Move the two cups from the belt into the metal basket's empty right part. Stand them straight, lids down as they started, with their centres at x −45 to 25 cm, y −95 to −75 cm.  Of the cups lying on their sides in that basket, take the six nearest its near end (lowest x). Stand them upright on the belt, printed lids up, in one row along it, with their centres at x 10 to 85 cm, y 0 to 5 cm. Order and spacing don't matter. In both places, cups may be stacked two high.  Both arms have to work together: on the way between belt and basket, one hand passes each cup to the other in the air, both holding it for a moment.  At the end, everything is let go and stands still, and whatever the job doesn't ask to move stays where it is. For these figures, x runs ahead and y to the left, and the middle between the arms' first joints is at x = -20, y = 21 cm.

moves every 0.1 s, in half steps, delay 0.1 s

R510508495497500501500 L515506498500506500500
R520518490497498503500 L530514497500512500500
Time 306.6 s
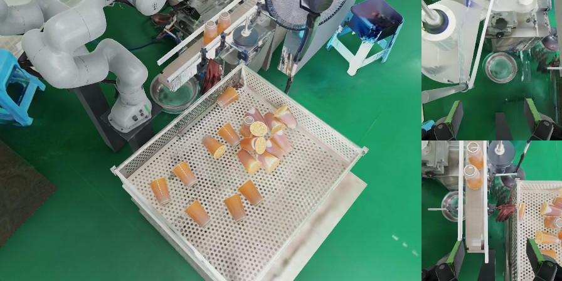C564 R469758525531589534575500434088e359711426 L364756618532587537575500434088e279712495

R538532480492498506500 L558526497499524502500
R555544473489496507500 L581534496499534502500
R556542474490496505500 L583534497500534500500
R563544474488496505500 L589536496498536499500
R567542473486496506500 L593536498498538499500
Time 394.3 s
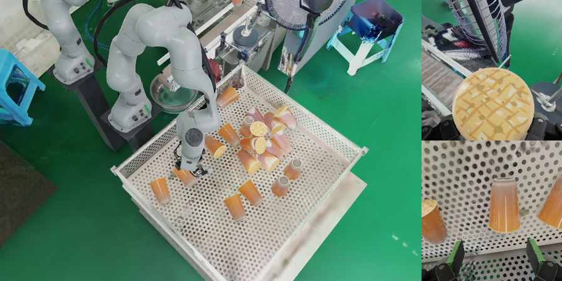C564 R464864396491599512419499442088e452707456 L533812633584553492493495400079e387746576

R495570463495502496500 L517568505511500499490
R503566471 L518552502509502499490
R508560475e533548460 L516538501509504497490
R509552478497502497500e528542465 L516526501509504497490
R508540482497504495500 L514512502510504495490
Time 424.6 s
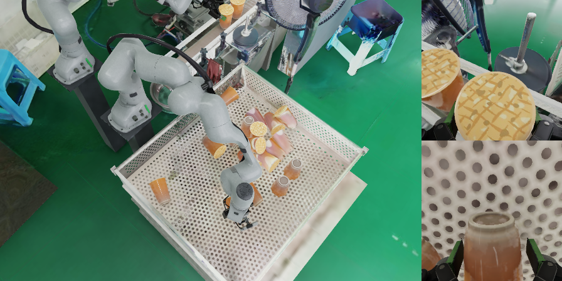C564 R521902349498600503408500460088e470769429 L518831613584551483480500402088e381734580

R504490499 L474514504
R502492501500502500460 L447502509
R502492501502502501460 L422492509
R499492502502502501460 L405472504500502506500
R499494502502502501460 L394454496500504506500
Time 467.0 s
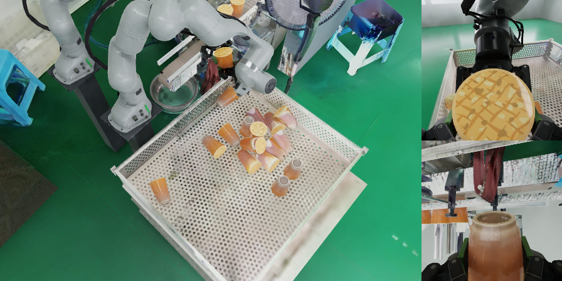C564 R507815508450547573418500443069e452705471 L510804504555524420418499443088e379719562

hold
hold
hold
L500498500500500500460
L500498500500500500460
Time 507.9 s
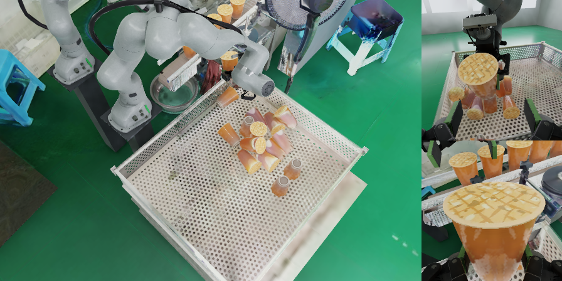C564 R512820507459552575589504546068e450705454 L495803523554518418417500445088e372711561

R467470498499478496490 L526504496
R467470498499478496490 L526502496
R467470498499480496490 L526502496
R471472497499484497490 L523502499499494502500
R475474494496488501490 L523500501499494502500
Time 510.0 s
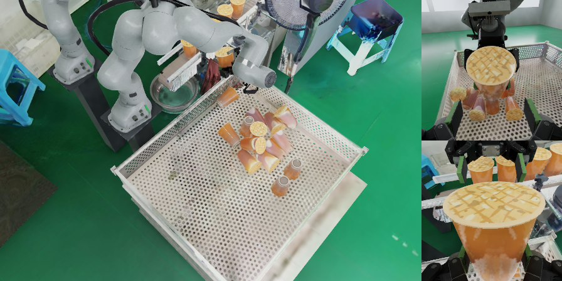C564 R508815508452553570582499557068e448703456 L498804522556518419418499443088e374712561

R494504498
R494504498
R494504498
R496504499
hold
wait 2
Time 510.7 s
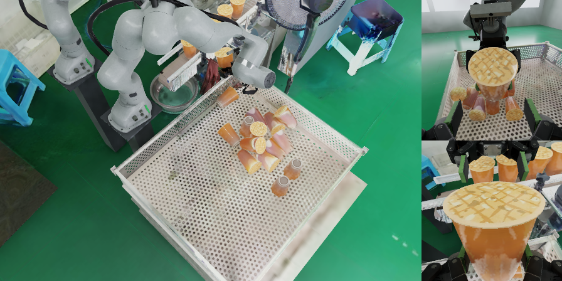C564 R507816508452553570582500557068e448703456 L498804522556518419418499443088e374712561

hold
L507502490
L515504479
L527506462
L536508451
L541508442
L541506442
L530504457
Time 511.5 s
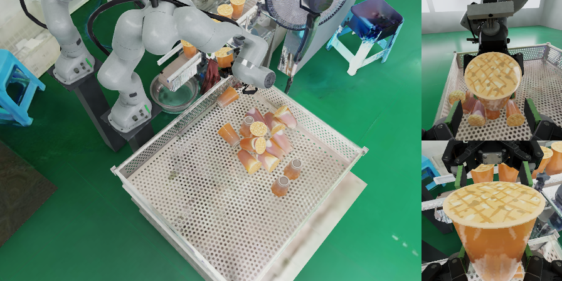C564 R507816508452553570582500557068e448703456 L503804514556518419418499443088e376715560

L525502466
L521500473
L520500477
L518500476
L516500476
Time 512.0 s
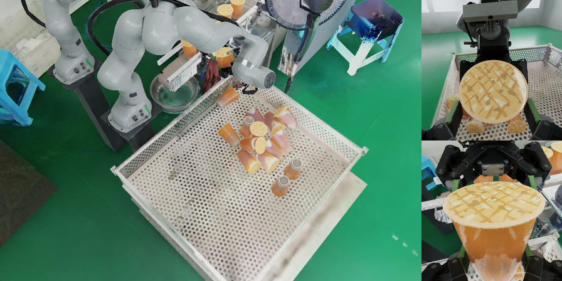C564 R507816508452553570582500557068e448703456 L507804509556518419418499443088e379717558

L513500477
L513502479
L512502481
L512502481
L509502484
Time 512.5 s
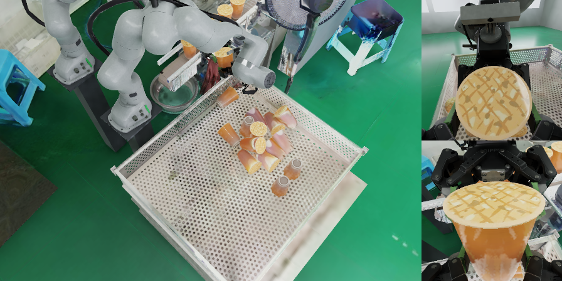C564 R507816508452553570582500557068e448703456 L509803506556518419418499443088e380718557

L506502487
L504502493
L502502494
L501502496
L501502496
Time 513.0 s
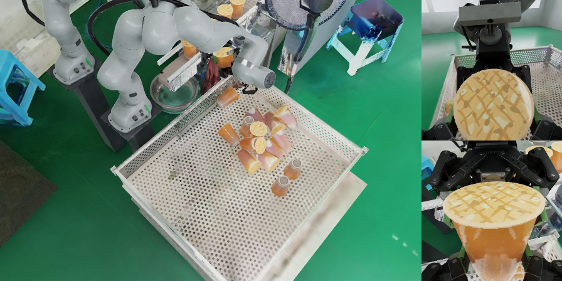C564 R507816508452553570582500557068e448703456 L510803505556518419418499443088e380718556

L501502496
L501502496
hold
hold
hold
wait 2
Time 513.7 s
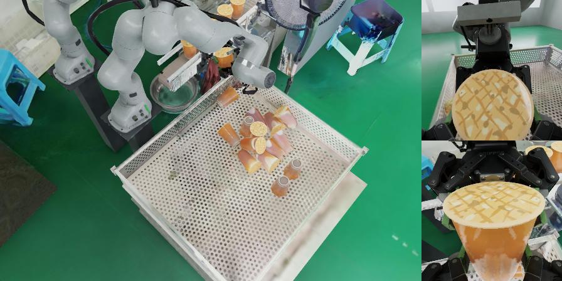C564 R508816508452553570582500557068e448703456 L510804504556518419418499443088e380718556

hold
hold
hold
L500498500500500500460
L500498500500500500460
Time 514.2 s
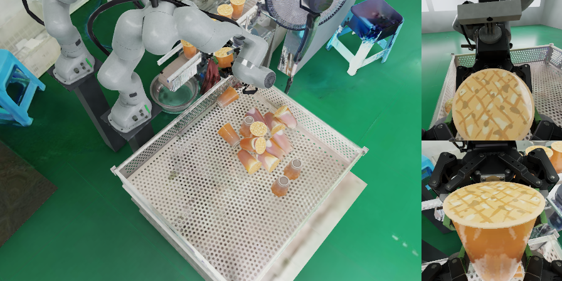C564 R508816508452553569582500557068e448703456 L510804504556518419418499443086e381718556

L500498500500500500460
L500498500500500500460
L500498500500500500460
L500498500500500500460
hold
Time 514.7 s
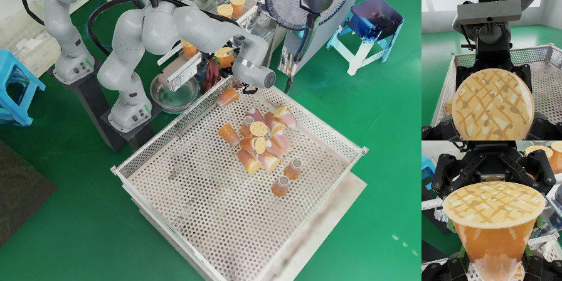C564 R508816508452553569582500557068e448703456 L510804504556518419418499443079e381718555

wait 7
R500500500500500500520
R500500500500500500520
R500500500500500500520
R500500500500500500514
L498496499
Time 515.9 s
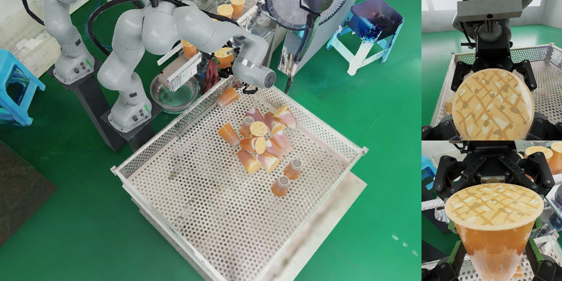C564 R508815508452553569582500557088e448703456 L510804504556519419418499443079e381718555

R498504499 L500494500
R498504499 L500494500
R498504499 L500494500
R498504499 L500494500
R498504499 L500494500
R498504499 L500494500
R498504499 L500494500
R501502496 L493486510
R502500492 L485478521
R509494486 L465466539
R513488479 L445454556501498503490
R513488479 L440458550
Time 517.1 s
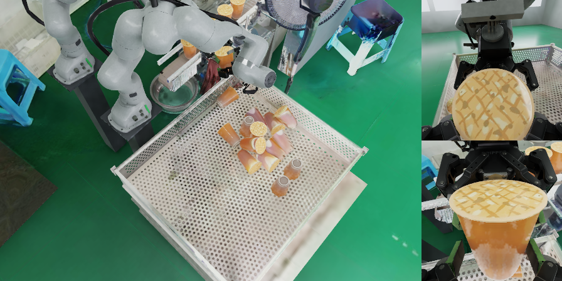C564 R508815508452553569582500557088e448703456 L510802508557518420419499442079e379716556

R517484474 L419464550505494506490
R515484471 L403472543508492509490
R516484469 L398480537507492511490
R516484469 L390484537511486512490
R516484469 L385488539513482512490
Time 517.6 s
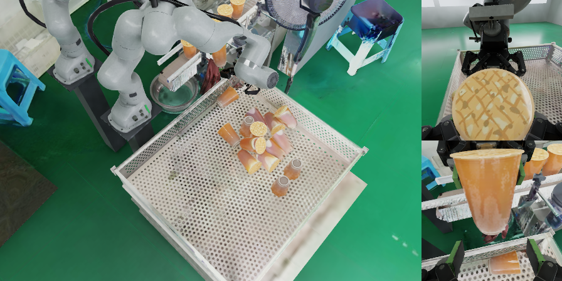C564 R510812505452553570583500556088e447703456 L499798516560523423422498438079e369707556

R516486469 L383492539515480513490
R516486467 L377492537515480513490
R518486468 L377492539515480511490
R518486468 L379492540515480511490
R518488468 L378492541518480510490
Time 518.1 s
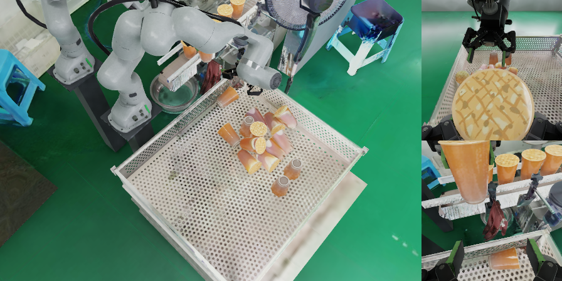C564 R513809501452554570583500556088e447703455 L483799522566534433430495428079e355696552

R518488468 L378490541518480510490
R518490468 L380490542518480510490
R520490469 L381490540516480509490
R520490469 L381492540515480511490
R520492469 L391494535513482511490
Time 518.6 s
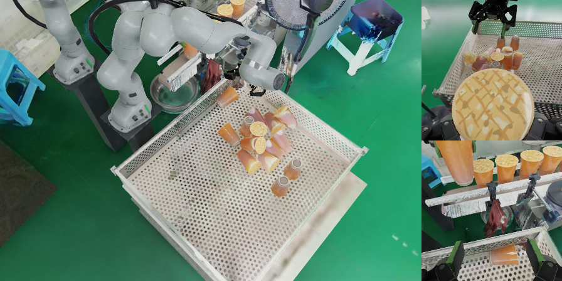C564 R515805497453554570583500556088e447703454 L465800530571545445440497420079e341689546

R523492467 L400514532514484509490
R526490464 L410532526512484508490
R522496469 L432530516509490505490
R524496470 L453550508510496501490
R524498472 L472562504509500499490
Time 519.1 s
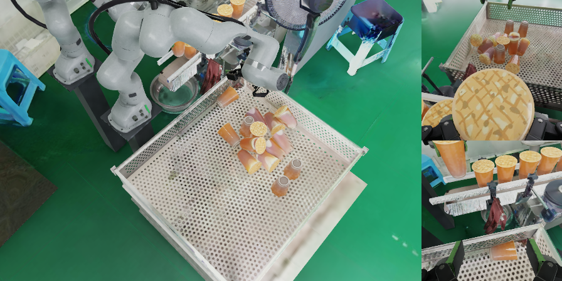C564 R517802494453555569583500556088e447703453 L452806534572551454449496414079e333687543

R522500471 L482574503508500496490
R522500471 L489584501507502498490
R522500471 L496584501505504497490
R520502475 L499572502505504497490
R518504476 L506558506503504497490
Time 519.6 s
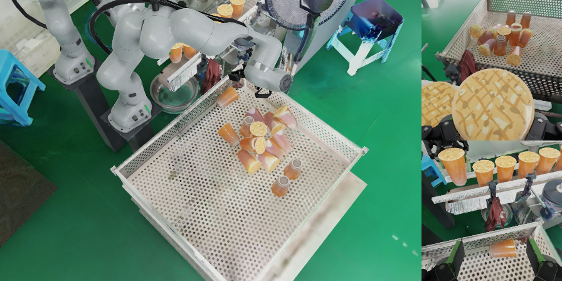C564 R519799491453554569583500556088e448704452 L449819534572553456449497414079e340689545

R517506480 L510544507504502495490
R514508481 L510528509504502495490
R514508483 L508522509504502495490
R512508483 L505518506504502495490
R512508483 L503518505504502493490
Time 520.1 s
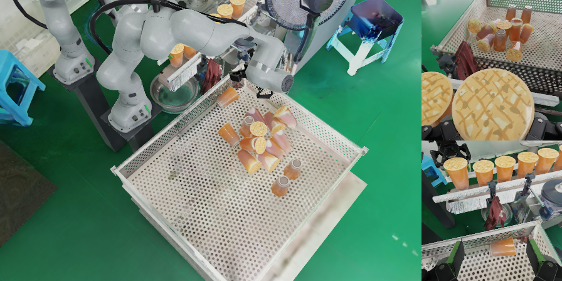C564 R520799490453554569583500556088e448704452 L450825534572553456449497414079e346691549

R512508481 L503520505504502493490
R512508481 L502522507504502495490
R512508481 L502522507504502495490
R512510483 L502516507504502495490
R511510485 L503510505504504495490
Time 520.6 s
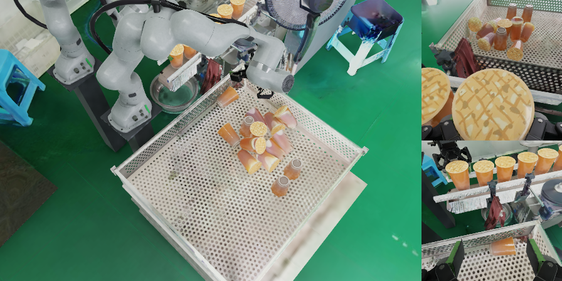C564 R521798489453554569583500556088e448705451 L449828534572553456450497414079e349692550

R511512487 L503506505504504495490
R511512487 L503502505504504495490
R510510488 L500502506504504495490
R507508490 L498502506504504495490
R507506492 L498502506504504495490
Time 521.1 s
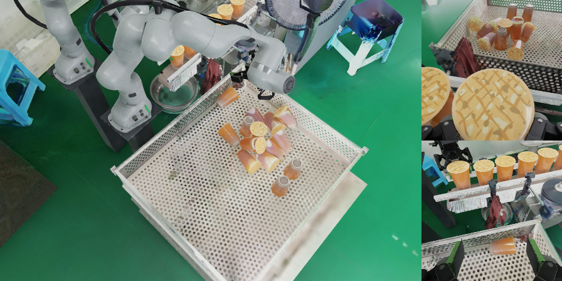C564 R521799488452554569583500556088e449705451 L450829534572553456450497414079e350693550

R506506494 L499504504504504495490
R506506494 L499504504504504495490
R504506493 L499504504506504495490
R504506493 L499504504506504495490
R504506493 L499504504506504495490
R504506493 L499504504504504495490
R504506493 L499504504504504495490
R506506494 L499502504
R506504495 L499502504
